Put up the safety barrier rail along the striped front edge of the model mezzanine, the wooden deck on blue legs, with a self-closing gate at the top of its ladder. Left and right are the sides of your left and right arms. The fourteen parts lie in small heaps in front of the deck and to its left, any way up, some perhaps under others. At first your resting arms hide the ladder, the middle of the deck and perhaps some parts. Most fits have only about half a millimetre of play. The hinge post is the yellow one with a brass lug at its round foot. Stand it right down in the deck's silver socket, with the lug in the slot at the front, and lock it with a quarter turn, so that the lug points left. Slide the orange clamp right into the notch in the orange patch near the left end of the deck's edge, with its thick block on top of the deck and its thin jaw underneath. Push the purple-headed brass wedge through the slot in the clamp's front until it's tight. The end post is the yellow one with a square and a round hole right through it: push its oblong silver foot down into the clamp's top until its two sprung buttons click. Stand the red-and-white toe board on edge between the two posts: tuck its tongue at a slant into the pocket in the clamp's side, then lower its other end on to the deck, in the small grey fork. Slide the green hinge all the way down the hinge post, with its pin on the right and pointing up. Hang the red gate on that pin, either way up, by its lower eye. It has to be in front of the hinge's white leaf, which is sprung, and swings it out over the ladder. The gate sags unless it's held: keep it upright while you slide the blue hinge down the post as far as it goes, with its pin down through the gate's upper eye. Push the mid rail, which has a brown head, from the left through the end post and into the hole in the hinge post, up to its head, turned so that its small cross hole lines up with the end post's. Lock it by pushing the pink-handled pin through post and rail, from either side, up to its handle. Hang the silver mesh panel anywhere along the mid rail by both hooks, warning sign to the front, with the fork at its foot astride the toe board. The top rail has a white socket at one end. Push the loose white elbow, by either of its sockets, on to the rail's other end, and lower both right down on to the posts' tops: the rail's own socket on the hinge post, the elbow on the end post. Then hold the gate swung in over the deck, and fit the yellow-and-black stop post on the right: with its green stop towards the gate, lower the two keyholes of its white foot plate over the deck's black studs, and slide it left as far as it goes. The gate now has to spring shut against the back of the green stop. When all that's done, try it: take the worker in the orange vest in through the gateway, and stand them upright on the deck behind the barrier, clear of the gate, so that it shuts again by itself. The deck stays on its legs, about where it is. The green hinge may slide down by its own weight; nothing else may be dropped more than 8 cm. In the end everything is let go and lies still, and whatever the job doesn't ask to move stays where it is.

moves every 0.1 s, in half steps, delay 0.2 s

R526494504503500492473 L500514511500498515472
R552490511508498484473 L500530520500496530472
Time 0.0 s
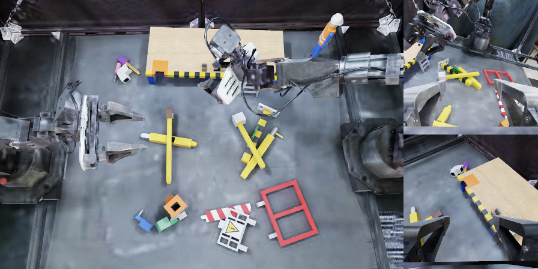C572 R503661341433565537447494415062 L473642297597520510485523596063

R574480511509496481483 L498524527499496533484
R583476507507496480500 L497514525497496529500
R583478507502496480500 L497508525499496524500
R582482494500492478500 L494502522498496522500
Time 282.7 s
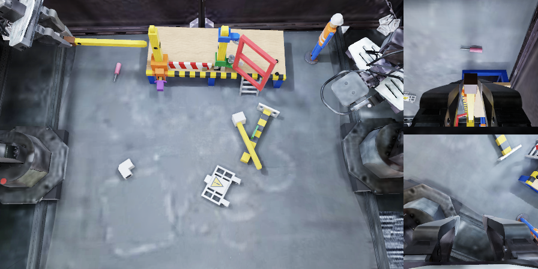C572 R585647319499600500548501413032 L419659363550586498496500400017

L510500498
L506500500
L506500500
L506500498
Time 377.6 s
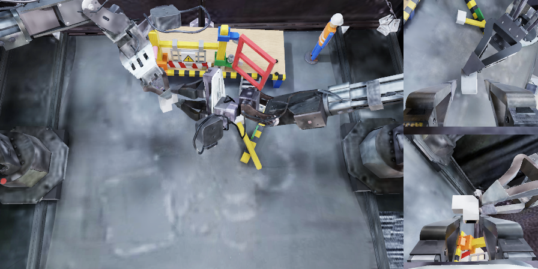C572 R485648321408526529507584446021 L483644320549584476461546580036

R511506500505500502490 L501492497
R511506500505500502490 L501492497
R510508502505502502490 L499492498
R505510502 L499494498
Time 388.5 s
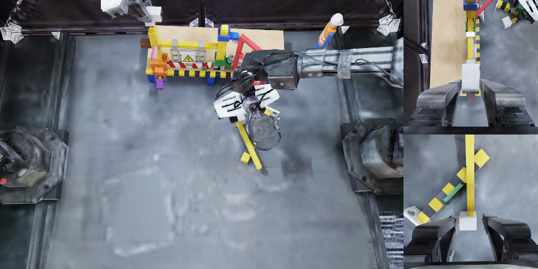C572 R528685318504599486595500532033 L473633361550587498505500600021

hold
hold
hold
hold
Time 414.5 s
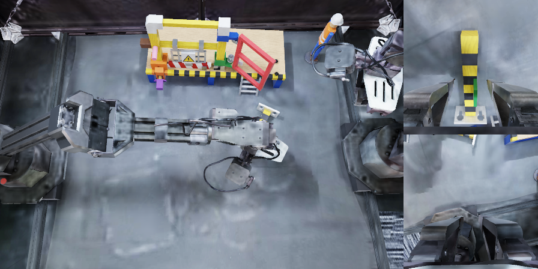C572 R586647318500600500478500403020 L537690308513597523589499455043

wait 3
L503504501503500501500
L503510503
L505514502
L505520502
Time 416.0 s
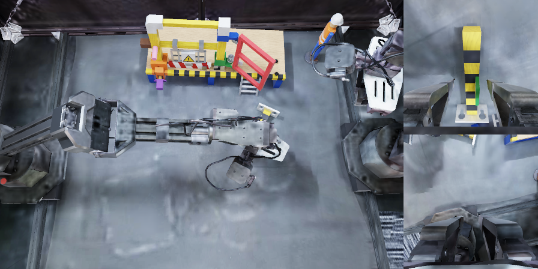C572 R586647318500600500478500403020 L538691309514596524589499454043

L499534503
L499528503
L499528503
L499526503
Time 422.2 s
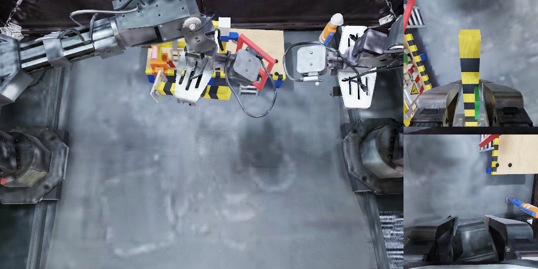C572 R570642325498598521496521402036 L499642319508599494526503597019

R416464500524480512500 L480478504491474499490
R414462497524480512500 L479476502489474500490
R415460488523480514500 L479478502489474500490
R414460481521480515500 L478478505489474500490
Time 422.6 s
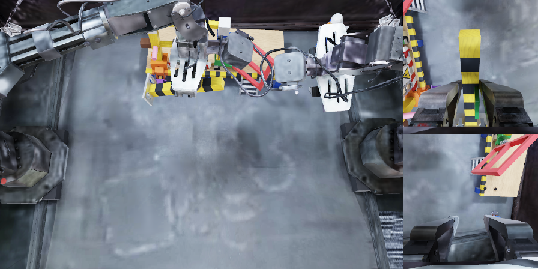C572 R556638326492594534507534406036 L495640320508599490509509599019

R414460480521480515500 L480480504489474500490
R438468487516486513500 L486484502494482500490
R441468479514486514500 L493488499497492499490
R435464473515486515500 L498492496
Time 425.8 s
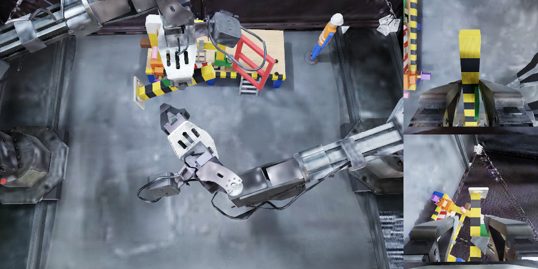C572 R483637307444537574537591483036 L491636321510598485490516598019

R490484517505500507500
R490480517501500508500
R491480519501500508500
R491476519502502510500
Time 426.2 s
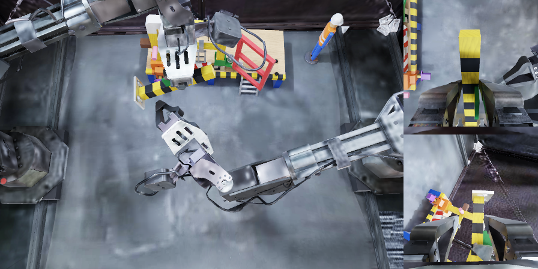C572 R480640310444534576539591488036 L491636321510598486490515598019

R490476517502502510500
R488476514499500509500
R488472514499500509500
R493468509499500509500
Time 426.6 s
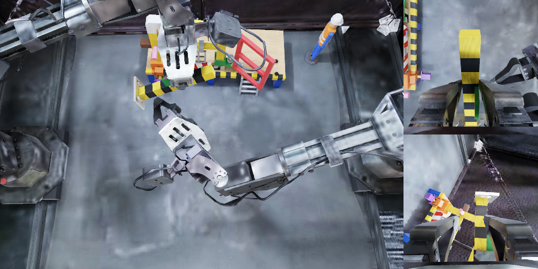C572 R479642313444533576540591489036 L491636321510598486490515598019

R495468504500500511500
R497466503500500511500
R497468503499502509500
R498470501499502509500
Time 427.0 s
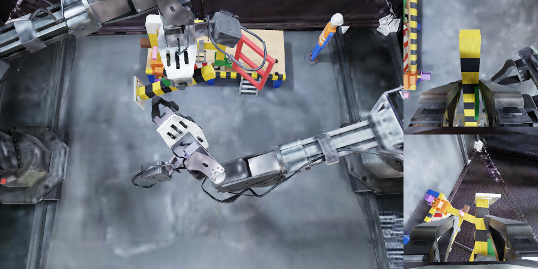C572 R478642314444533576539591489036 L491636321510598486490515598019

R498468501499502509500
R499472503499500507500
R501476502500500506500
R503480501
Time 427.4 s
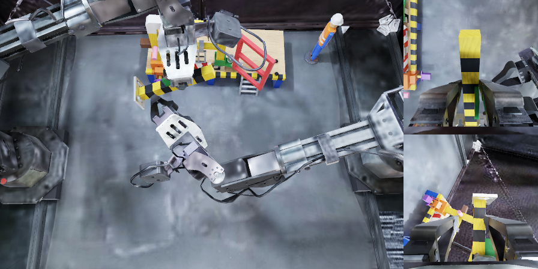C572 R478641314444532576538592489036 L491636321510598486490515598019

R501482502
R502488499
R502494499
hold
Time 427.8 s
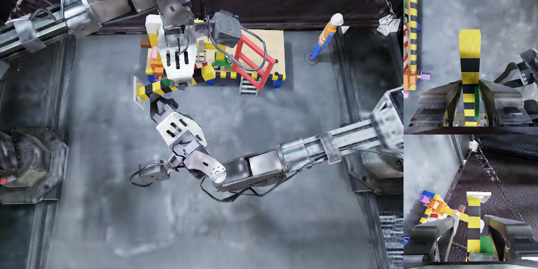C572 R477639314443531576536593489036 L491636321510598486490516598019

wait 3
R496502506
R494504511
R491504515500502500500
R486506514
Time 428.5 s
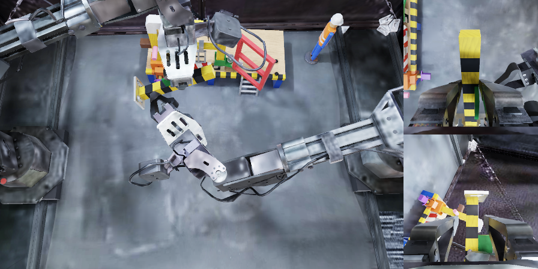C572 R478638314443531576535593489036 L491636321510598486490516598019

R489508509
R488518507
R487524510
R485524511
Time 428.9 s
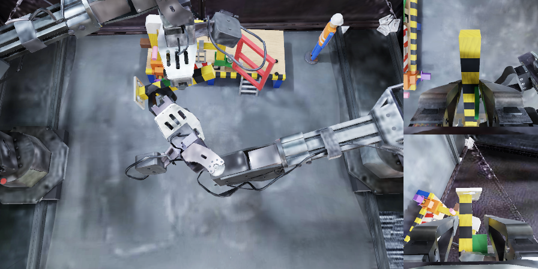C572 R477636317443530577533594488036 L491636321510598486490516598019

R485524511
R486524512
R486526512
R486524512
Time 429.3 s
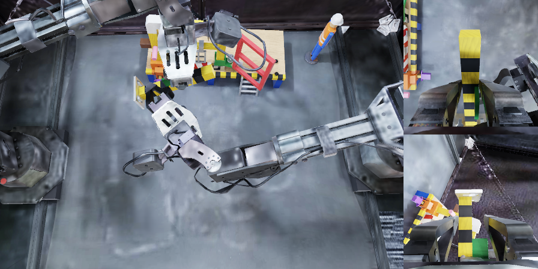C572 R475637319443530577533594488036 L491636321510598486490515598019

R487524510
R489522505
R493522503
R494520500
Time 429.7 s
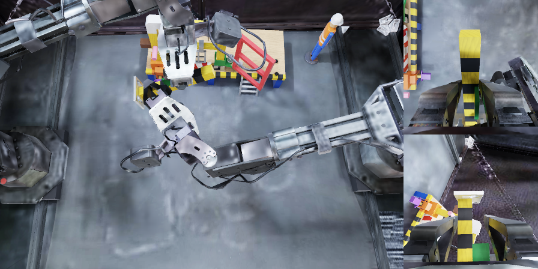C572 R474637321443530577533594488036 L491636321510598486490515598019

R493520499
R493520499
R495520498
R496514500
R497510499
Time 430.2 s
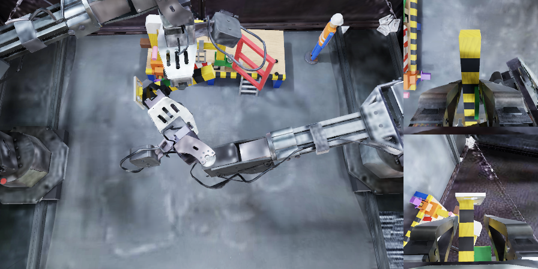C572 R473638321443530577534593488036 L491636321510598485490516598019

hold
hold
hold
R500500500498500501464
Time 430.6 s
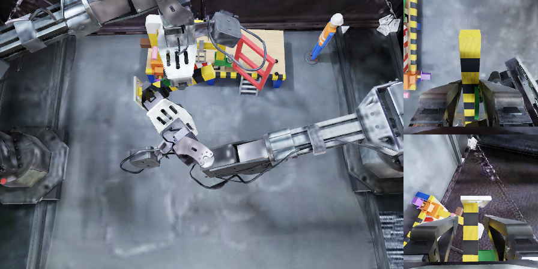C572 R473640321443531577535593489036 L491636321510598485490516598019

R500500500500500500464
R500500500500500500477
R500500500500500500482
R500500500500500500482
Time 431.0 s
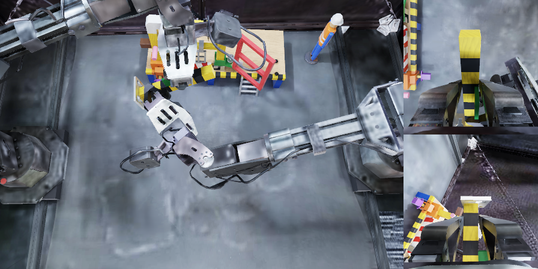C572 R473640321443531577535593489019 L491636321510598485490516598019

R500500500500500500482
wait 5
L502498499500500500524
L500498500500500500524
L500500500500500500519
hold
hold
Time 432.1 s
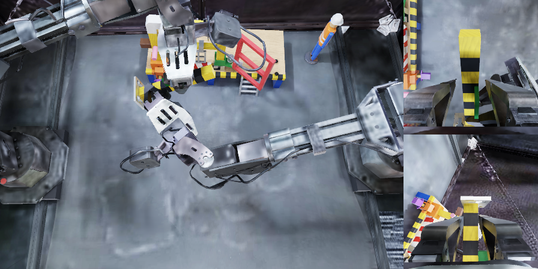C572 R473640321443531577535593489019 L491636321510598485490516598040

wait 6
L502484506
L504468509
R527502497501500493490 L502454510
R553504493502500484490 L499456513
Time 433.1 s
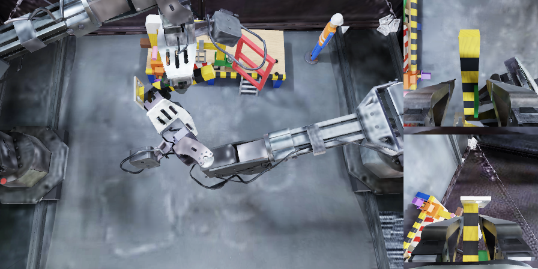C572 R473640321443531577535593489019 L491634321510598486490515598041

R577502487504500479490 L511462515501498497500
R587492485504500479490 L520468518504498494500
R587496481504498479490 L526472515505498491500
R589502485503498477490 L533478517509498485500
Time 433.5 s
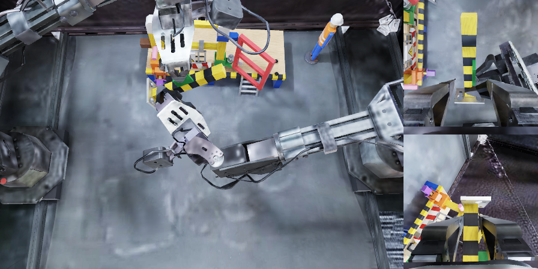C572 R481642321447535578545589490019 L491624322513598487491514599041

R590504488503498477490 L544486516512500482500
R592504492505498476490 L550486516515500479500
R563502491503498486490 L537492511509500485500
R563506491503498486490 L544496508509500485500
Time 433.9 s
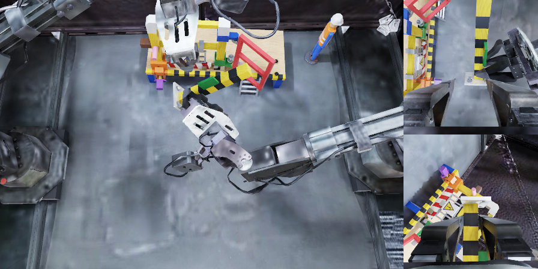C572 R495643320452540578557582493019 L496619325523597493491510599041

R574510495503498481490 L555498512512500482500
R587512496505498476490 L569500515513498479500
R564510497504498483490 L551506509507500486500
R564512497504498483490 L551526513504494494500
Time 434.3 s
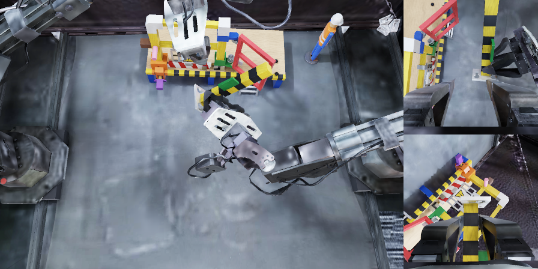C572 R507644319456543579565576495019 L503617328533594499491504599041

R575516499505498481490 L559546517504488498500
R589520500505498476490 L569558521502484499500
R562516498504498483490 L550544512502490499500
R563516500504498483490 L550544512502492499465
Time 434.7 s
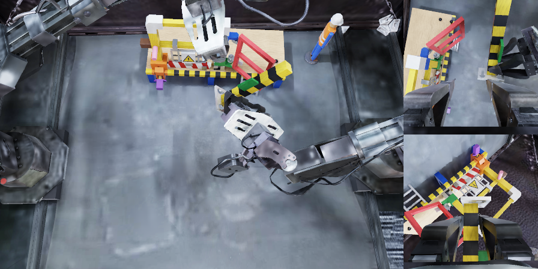C572 R518646320460545580572569497019 L511620330538592504485502599041

R573522504504496479490 L556550516502488499465
R587524507505496476490 L566564518502486499478
R562520504504498483490 L548546510502492499500
R563520506505498481490 L542544508502492499500
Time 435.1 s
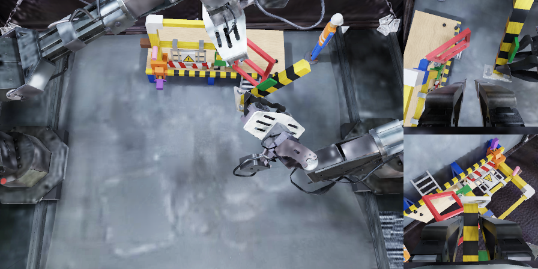C572 R529648321464548580579562499019 L520628334538592507478501598007

R573524509506498478490 L545548509501490497500
R587530511506498474490 L550560512501488497500
R562524509505498481490 L537542506501494497500
R560526520506498478490 L525538507
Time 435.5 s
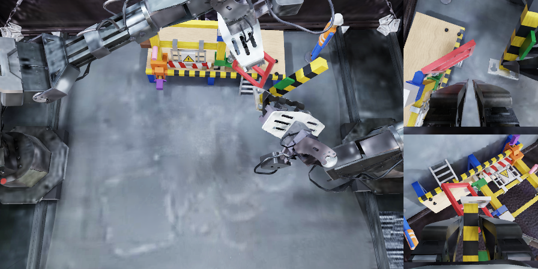C572 R540651323468549581584554501019 L527635336538592510471501596004

R565528531508498473490 L517540510502498499500
R574530538508500468490 L514550512
R563528558508504466490 L518548516502498499500
R550528572509508464490 L523538523503498497500
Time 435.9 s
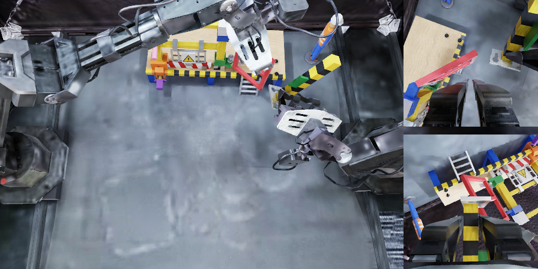C572 R550653326472550582590543504019 L531640337540591512469501595004

R540526576508508466490 L525532524502498495500
R537526578508506466490 L528524532504496490500
R534526577505506465490 L533512538506496484500
R533526573504506468490 L533506538506496484500
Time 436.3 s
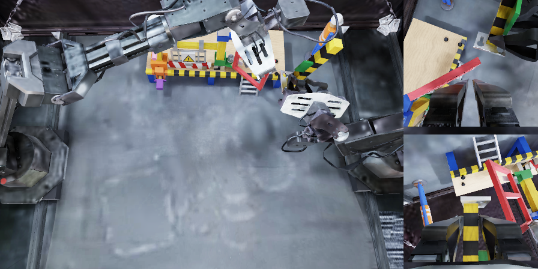C572 R557656338484550585596528502019 L535645339543590513469501595004

R535524568502506469490 L533510547508494484500
R535524563500504470490 L534508555509492481500
R530526552500504474490 L529506566509492479500
R526530541500502478490 L525508570508490482500
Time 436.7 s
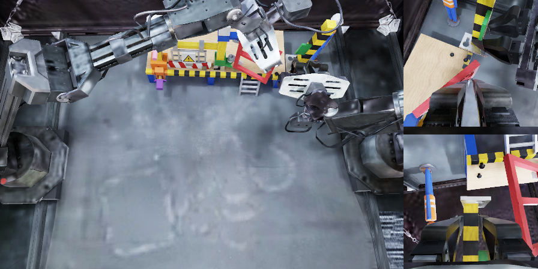C572 R562658351495550586599512498019 L540645345551584517467501594004

R516534522498500486490 L514510570506490484500
R510536509498500490490 L508512560506492489500
R509536501499500492490 L504508550505492491500
R510530498499500492490 L500514532
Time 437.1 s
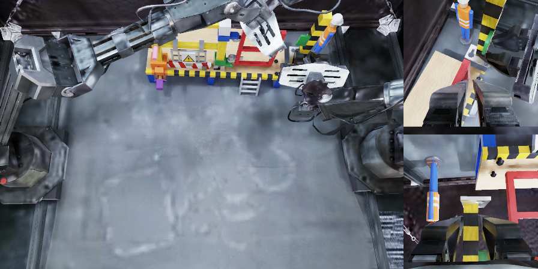C572 R564661358501550586600504497019 L544644356560577524462501592004

R513522499499500492490 L498516527
R513516499500500494490 L496514526500496500500
R512516497500500494490 L496512528
R514516498499500492490 L496508528502496499500
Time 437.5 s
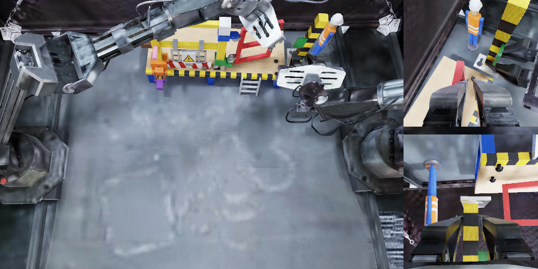C572 R564664358501551586600504497019 L544645361561575526460501591004

R514516496499500492490 L497506529503496497500
R510510498 L497504529
R506506500 L496506526502496499500
R504504500 L495508519
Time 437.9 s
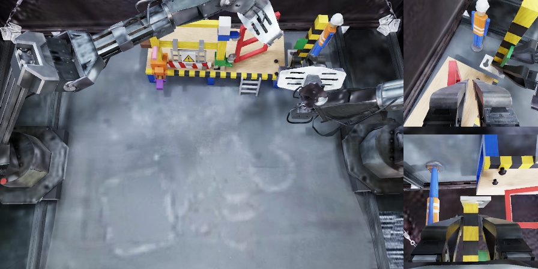C572 R565665358502551586600502497019 L544645364562574528458501591004

L497508514
L499508509
L499506509
L500504511
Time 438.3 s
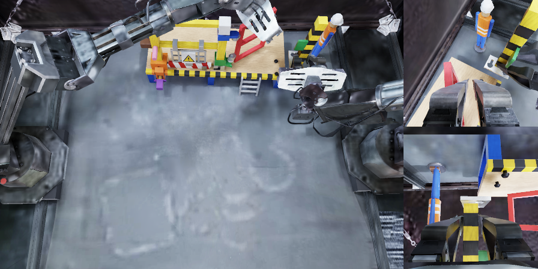C572 R566666358502551586600501497019 L543645365561574528457501590004

L500504511
L499506509
L500502506
hold
hold
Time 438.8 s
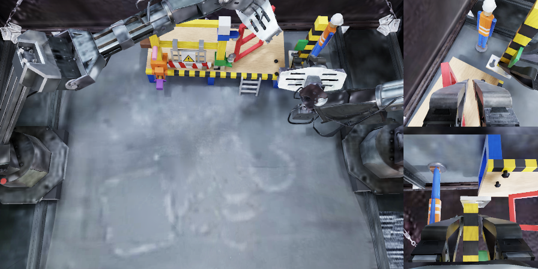C572 R566666358502551586600501497019 L543646366561574529457501590004

hold
hold
R491502499
R483504501
R473504503
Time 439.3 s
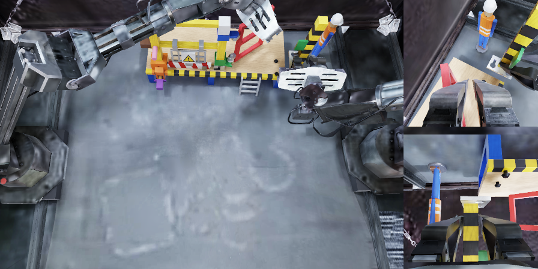C572 R566666358502551586600500497019 L543646367561574529457500590004

R465502504
R465502504
R464500502
R464500502499500503490
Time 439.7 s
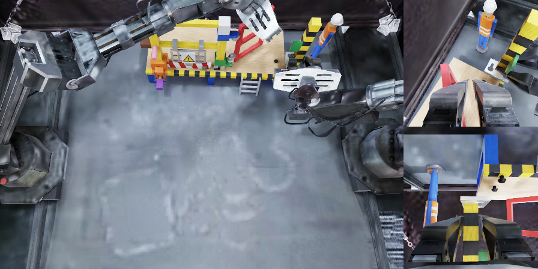C572 R563668358504551586600498497019 L543646367561574529457500590004

R463500500
R471498499
R480502498
R486508497
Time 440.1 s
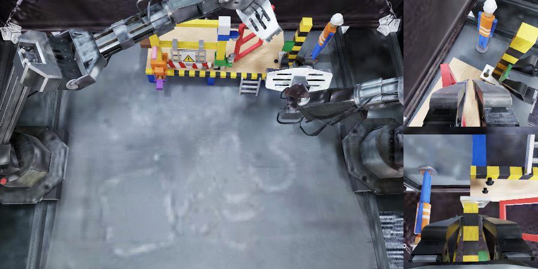C572 R559669359504551586600498496019 L543646367561574529457500590004

R486510497
R488512496
R488512496
R490514496
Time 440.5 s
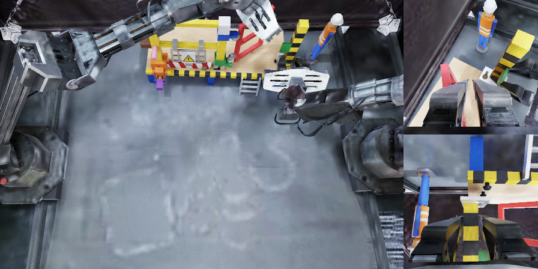C572 R558671359505551586600497496019 L543646367561574529457500590004

R490510496
R491504495
R493500494
R493500494
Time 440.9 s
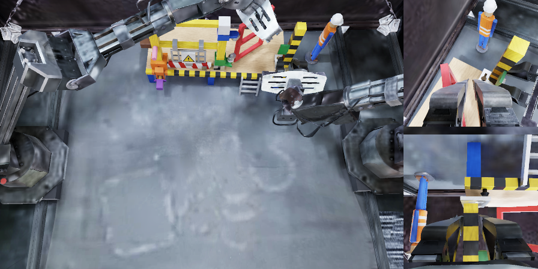C572 R558673359505551586600498496019 L543646367561574529457500590004

R493500494
R494500496
R494500496
hold
hold
